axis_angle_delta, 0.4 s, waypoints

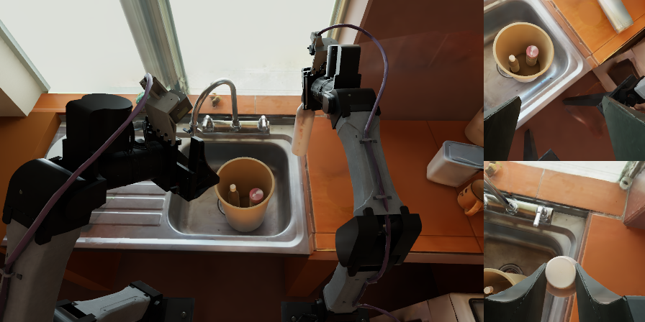R 495 -175 323, 83 20 -52, 23 -97 -1, 28. L 203 70 421, 58 -63 -51, -60 -76 25, 84. Camera -81 -29 872, 55 4 -83, 4 -100 -2

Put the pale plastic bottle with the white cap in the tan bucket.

right position: -4.1 5.6 4.1; rotation: 0.12 -0.88 -0.47 4.4; gripper: 0.0
left position: 0.0 0.0 0.0; rotation: -0.17 -0.80 -0.58 0.1; gripper: 8.4
